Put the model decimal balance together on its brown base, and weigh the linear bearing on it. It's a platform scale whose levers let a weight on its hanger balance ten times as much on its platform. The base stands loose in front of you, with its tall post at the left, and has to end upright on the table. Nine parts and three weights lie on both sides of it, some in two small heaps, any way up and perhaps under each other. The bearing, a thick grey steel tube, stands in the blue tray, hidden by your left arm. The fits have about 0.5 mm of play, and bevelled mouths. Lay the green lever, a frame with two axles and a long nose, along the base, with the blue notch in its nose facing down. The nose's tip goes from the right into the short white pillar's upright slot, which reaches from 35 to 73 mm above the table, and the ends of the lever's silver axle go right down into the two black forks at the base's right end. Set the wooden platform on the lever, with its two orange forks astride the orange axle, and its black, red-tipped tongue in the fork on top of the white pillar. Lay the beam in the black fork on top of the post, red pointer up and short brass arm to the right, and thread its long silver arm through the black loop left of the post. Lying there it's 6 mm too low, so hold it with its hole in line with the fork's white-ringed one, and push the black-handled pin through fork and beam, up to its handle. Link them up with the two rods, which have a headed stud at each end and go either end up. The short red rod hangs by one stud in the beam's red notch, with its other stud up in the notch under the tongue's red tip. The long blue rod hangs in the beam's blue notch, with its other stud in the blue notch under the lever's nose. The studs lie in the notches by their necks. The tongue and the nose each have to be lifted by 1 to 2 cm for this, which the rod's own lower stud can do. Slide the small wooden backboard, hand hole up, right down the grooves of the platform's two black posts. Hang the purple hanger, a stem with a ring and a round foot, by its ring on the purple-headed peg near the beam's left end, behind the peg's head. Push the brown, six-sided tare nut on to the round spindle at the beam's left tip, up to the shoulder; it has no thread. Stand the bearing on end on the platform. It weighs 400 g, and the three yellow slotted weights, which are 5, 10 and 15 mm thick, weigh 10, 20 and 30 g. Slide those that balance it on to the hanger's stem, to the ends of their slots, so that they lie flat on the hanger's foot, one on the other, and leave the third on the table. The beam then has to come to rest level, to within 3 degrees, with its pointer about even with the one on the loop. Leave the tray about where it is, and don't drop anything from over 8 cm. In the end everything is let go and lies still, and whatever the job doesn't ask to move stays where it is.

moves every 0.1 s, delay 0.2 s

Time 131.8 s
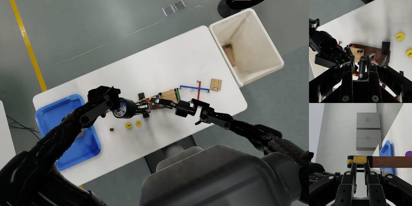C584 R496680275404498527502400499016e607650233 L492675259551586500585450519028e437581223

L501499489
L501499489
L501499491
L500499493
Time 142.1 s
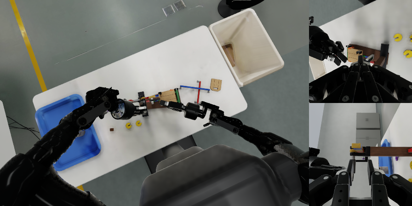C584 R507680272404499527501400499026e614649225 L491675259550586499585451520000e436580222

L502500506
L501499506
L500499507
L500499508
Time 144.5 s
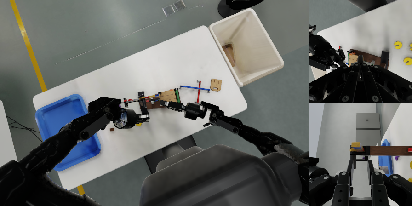C584 R507680272404499527501400499026e614649225 L494675249551586499584450520000e433578219

L501500485
L501500487
L501500488
L501500488
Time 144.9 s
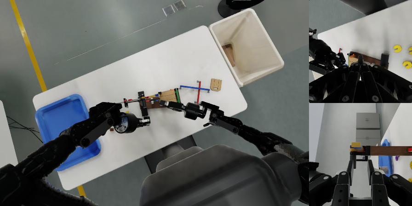C584 R507680272404499527501400499026e614649225 L494675245551586499584450520000e432577217

L500500490
L500500492
L499500495
L499500496
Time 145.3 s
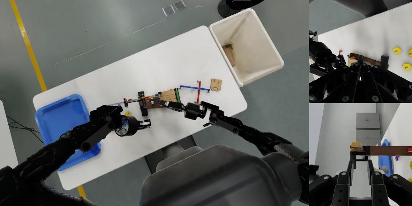C584 R507680272404499527501400499026e614649225 L495675243551586499584450520000e432577216

L499500498
L498500498
hold
hold
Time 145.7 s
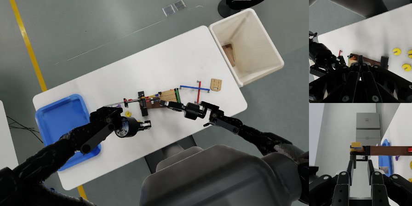C584 R507680272404499527501400499026e614649225 L495675243551586499584450520000e432577216

hold
hold
hold
hold
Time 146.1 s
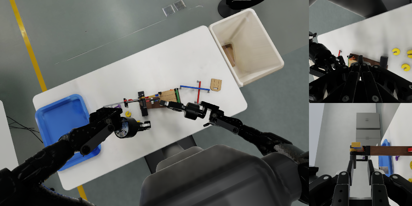C584 R507681272404499527501400499026e614649226 L494675242550586500585451520000e431576216

hold
R507505503504495495500
R513509505507491489500
R520514508510487484500
R524517509512485480500
R526517510514483478500
R528518511515482477500
R529519511515482476500
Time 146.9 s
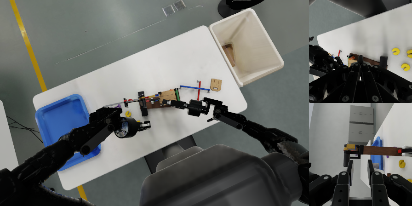C584 R511684273402509518489401491026e618646230 L494675243550586500585451520000e431576215

R530519512516482476500
R531520512516481476500
R531520512516481475500
R532520513516481475500
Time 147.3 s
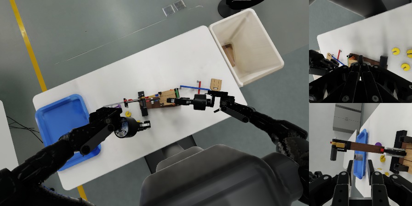C584 R517688276403525507474406477026e622641238 L494675243550586500585451520000e432576216

R532521513516481475500
R533521513516481475500
R533521514516481475500
R534521514516482475500
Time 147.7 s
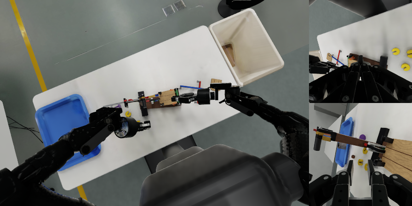C584 R525694278410544496461417459026e624635246 L494675243550586500585451520000e432576216

R534521515516482475500
R535521515516482474500
R534521515516482474500
R534520515516481474500
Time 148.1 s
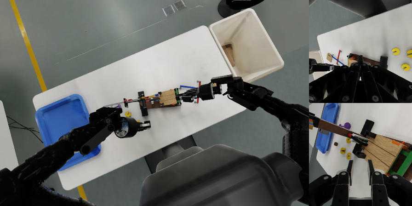C584 R531698281420559491455429446026e624631251 L494675243550586500585451520000e432576216

R534520515516481475500e495477526
R534520516516481475500
R534520516517481475500
R534520517517481475500
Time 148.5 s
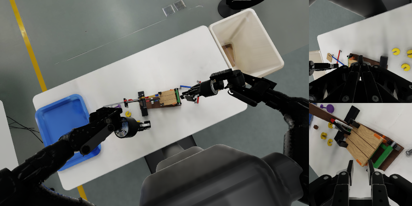C584 R539704284436576488451448430026e623626257 L494675242551586500585451520000e432576216

R534519517517481475500
R534519517517481475500
R534518517516481475500
R534518517516481475500e487484520
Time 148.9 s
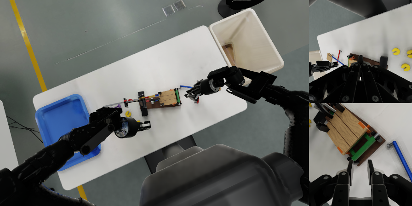C584 R547708287453588490455467417026e621623261 L494675242551586500585451520000e432576216

R533518517516481475500e485484520
R532518516516481475500
R532518516517481475500
R531517516516482476500
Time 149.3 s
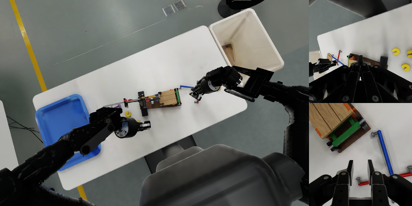C584 R554712290469595495461483409026e619620264 L494675242551586500585451520000e432576216

R528515515515483479500
R524512514513485481500e483491514
R517508511510488486500e486491513
R514507510508490488500
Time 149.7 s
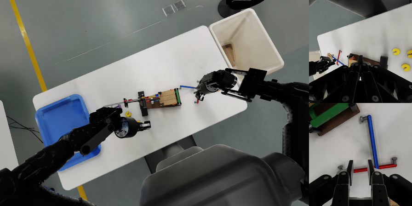C584 R561717293487599504472500404026e615619267 L494675242551586500585451520000e432576216

R512505508507492490500
R510505507506493491500
R509504507506494492500
R508504507505494493500e489493508
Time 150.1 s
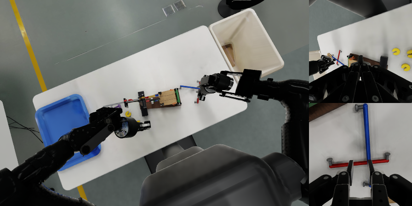C584 R564718294495599509479508402026e612617269 L494675242551586500585451520000e432576216

R508504507505494493500e489492509
R507503507505495494500
R505502506504496495500
R503501505503497496500
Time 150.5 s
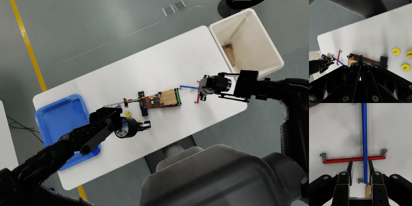C584 R566720296501599513485513402026e610617271 L494675242551586500585451520000e432576216

R501500504502498498500
R500500503
R500499502
R499499502
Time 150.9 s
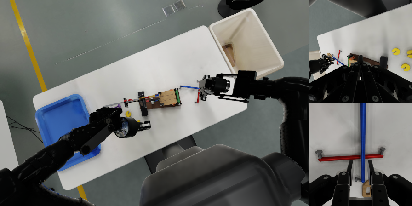C584 R567720296503599515486515402026e609616272 L494675242551586500585451520000e432576216

R498499502
R498499501
hold
hold
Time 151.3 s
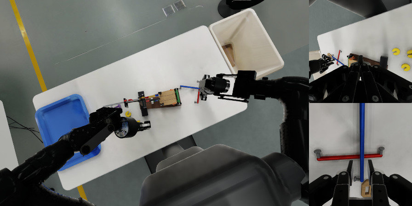C584 R567720297503599515487515402026e609616272 L494675242551586500585451520000e432576216

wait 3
R493508503
R487513506
R483518509
R486516508
R490517507e478506504
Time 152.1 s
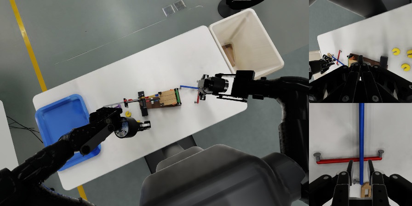C584 R565721298502599515487515402026e607617272 L494675242551586500585451520000e432576216

R494517506e480505504
R497517505
R499517504
R500513503
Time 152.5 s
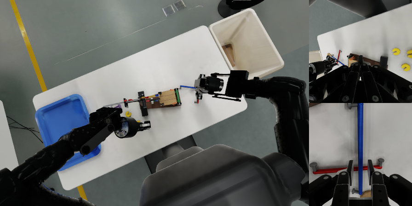C584 R563726299502599515487515402026e602619273 L494675242551586500585451520000e432576216

R500512503
R501510502
R501510502
R502509501
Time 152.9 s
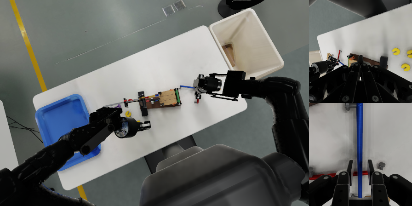C584 R562728300502599515487516402026e600620273 L494675242551586500585451520000e432576216

R502509500
R503510499
R503508499
R503507499
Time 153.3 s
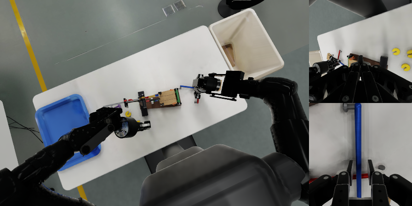C584 R562730300502599516487516402026e599621272 L494675242551586500585451520000e432576216

R503505499
R503504499
R503503498
R502502498
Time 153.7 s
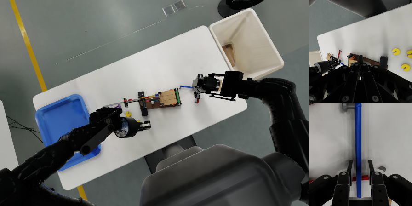C584 R562731301502599516487516402026e598621272 L494675242551586500585451520000e432576216

R502502498
R502501499
hold
hold
